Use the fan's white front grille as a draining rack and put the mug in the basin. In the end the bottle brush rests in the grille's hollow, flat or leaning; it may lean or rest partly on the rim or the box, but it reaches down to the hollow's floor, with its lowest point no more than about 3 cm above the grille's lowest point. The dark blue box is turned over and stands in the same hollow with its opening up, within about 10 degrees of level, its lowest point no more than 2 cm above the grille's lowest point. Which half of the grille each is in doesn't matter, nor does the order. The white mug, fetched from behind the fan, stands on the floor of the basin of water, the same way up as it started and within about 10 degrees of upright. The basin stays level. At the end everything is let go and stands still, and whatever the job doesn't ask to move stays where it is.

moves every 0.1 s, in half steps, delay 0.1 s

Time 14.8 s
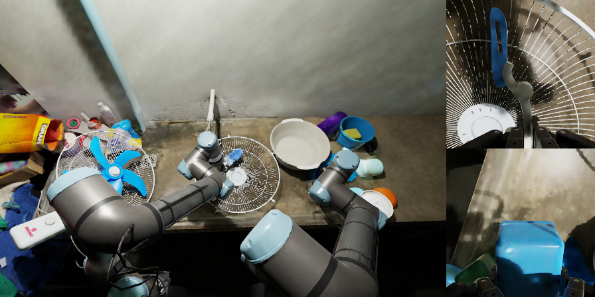C557 R619729351524597511457500590068 L494745383514598513429501570011

L500524498
L500518498
L500514500500500500521
L500512500500500500521
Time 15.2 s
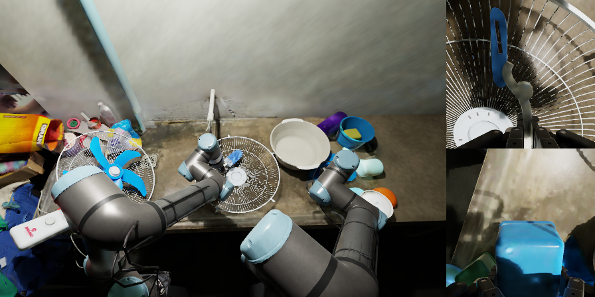C557 R619729351524597511457500590068 L494748383514598513429501570011

L500510500500500500521
L498506500500500500521
L498504498500500502512
hold
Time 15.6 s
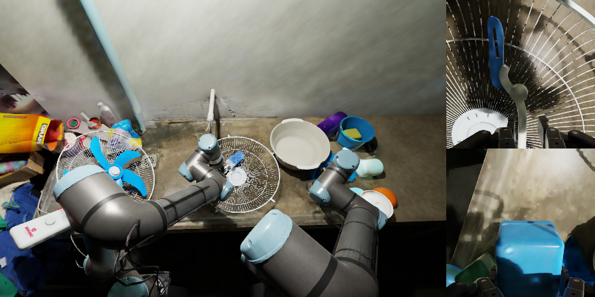C557 R619729351524597511457500590068 L494749383514598513429501570032

L498492498
L498480498
L500468500
L502458502
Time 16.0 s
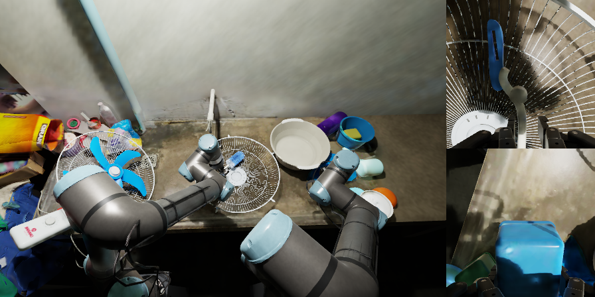C557 R619729351524597511457500590068 L494749383513598513429500570032

L502454502502500498540
L502452500502500498540
L500450500502500498540
L500450500502500500540
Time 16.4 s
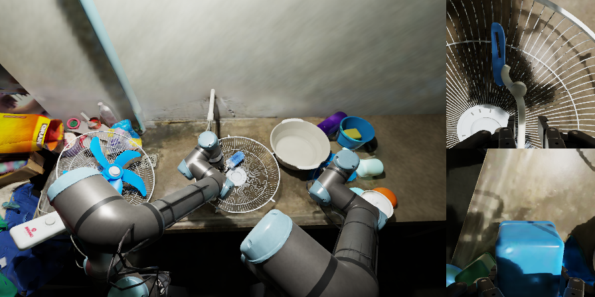C557 R619729351524597511457500590068 L494744383513598513429500570039

L500450500500500500540
L500450500500500500528
L500462500500500500516
L500472500500500500516
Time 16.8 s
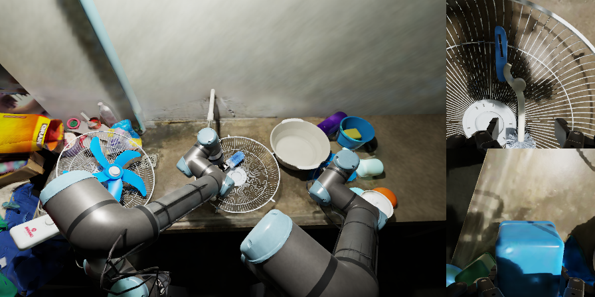C557 R619729351524597511457500590068 L494738383513598513429500570078

L500482500
L500490500
L502494500
L502494500
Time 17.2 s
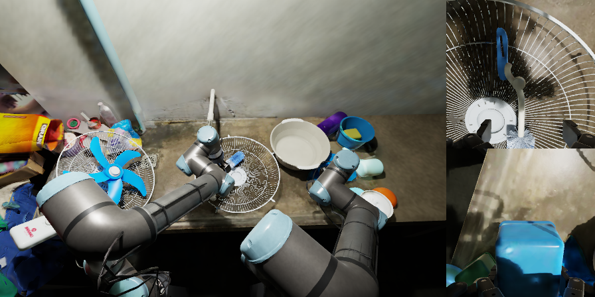C557 R619729351524597511457500590068 L494736383513598513429500570088

L502496500
L500496500
hold
hold
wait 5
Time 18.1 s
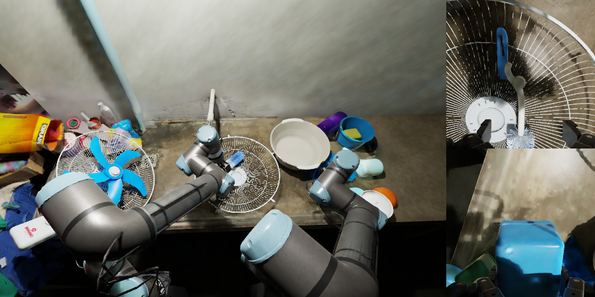C557 R619729351524597511457500590068 L494735383513598513429500570088

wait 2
L506500499500504498500
L524492496497510492500
L551480493496522479500
L584464489493536467500
L616444486493548453500
L641420480494562441500
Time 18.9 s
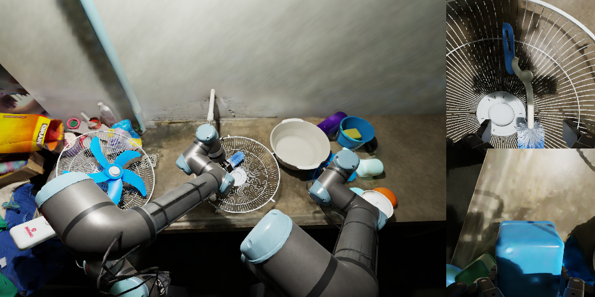C557 R619729351524597511457500590068 L499733382521597510435506576088

L657392476499572430500
L664366471504580420500
L660340468511584413500
L648320465517586409500
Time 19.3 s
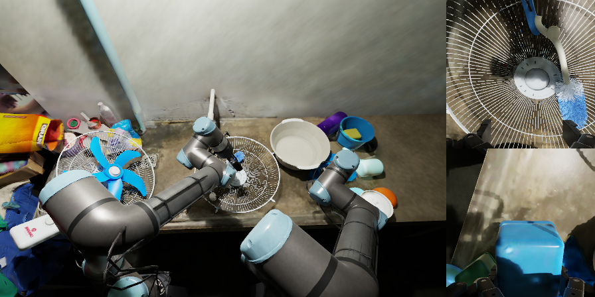C557 R619729351524597511457500590068 L518722379548588498463522590088

L631308461524584406500
L609304461530578409500
L584310462531570413500
L560326464530560421500
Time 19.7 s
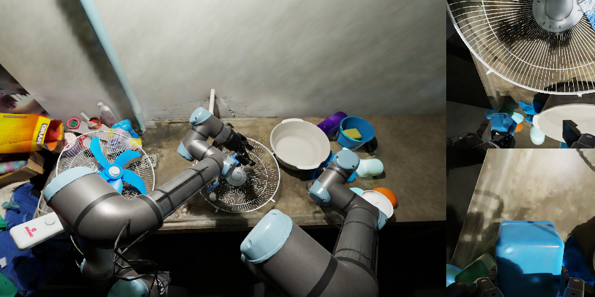C557 R619729351524597511457500590068 L534700374575564483505521598088

L541354470527548434500
L524392478521534452500
L513430487513522469500
L507460493508512481500
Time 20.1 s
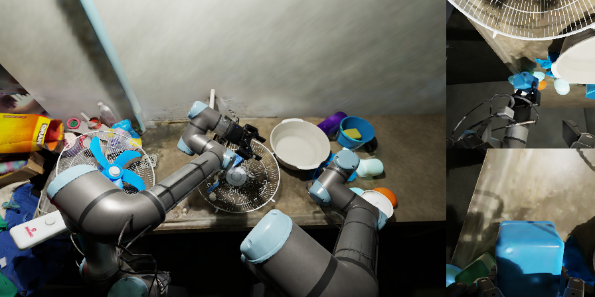C557 R619729351524597511457500590068 L540681370585544471530505595088

L504480498505506490500
L502492500503502494500
hold
hold
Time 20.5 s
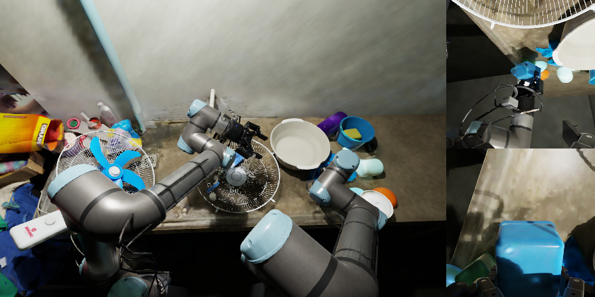C557 R619729351524597511457500590068 L541677370587539469533500594088

hold
R496502502500500504490
R486506503499500510490
R467512505500500518490
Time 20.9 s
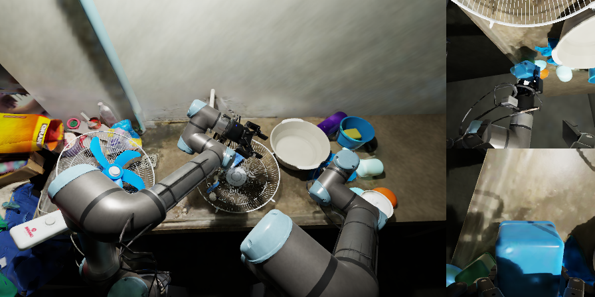C557 R618729351523597511457500590068 L541677370587539469533500594088

R447516505499502530490
R423520506498504542490
R401518506498508554490
R379510506497510566490
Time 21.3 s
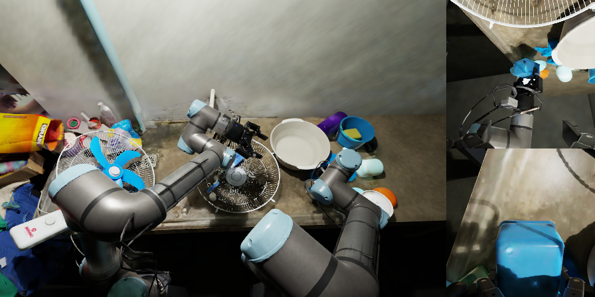C557 R613731352513599510458496591068 L541678370587539469533500594088

R359498506496514576490
R345482506495520584490
R334462509493524590490
R330440513492530594490
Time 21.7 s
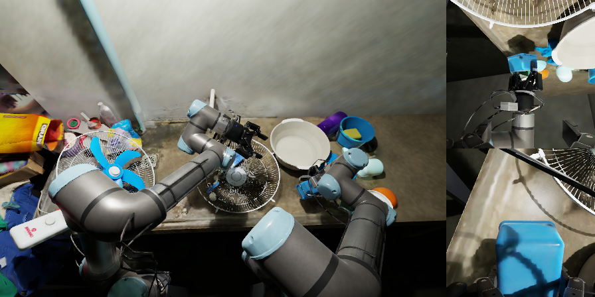C557 R597732352483598509466485593068 L541678370587539469533500594088

R329418517490534595490
R337396521488540595490
R350378529486544593490
R366366534485546591490
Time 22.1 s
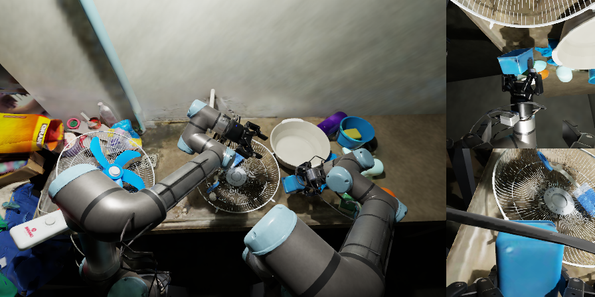C557 R576723354448585510486479597068 L541678370587539469533500594088

R385358540485546587490
R405358544484546581490
R425364547484544575490
R445374547483542565490
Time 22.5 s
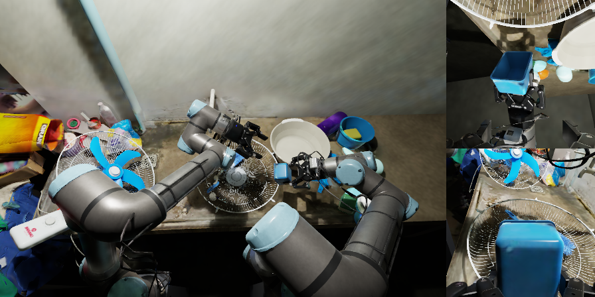C557 R561707358423561518511485598068 L541678370587539469533500594088

R461390542484536555490
R474410536487530545490
R485434527491522533490
R492458519494514521490
